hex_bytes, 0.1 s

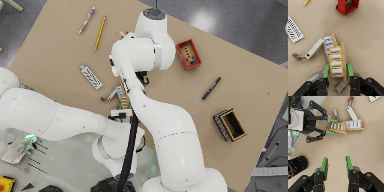R -27 1017 188, -16 90 -42, -27 36 89, 35. L -85 1154 99, -4 64 77, 100 -4 9, 33. Camera 1181, 0 99 13, 100 0 0

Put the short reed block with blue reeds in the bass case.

8898918CB80080080090B8BD80A77D7DF817852FFE
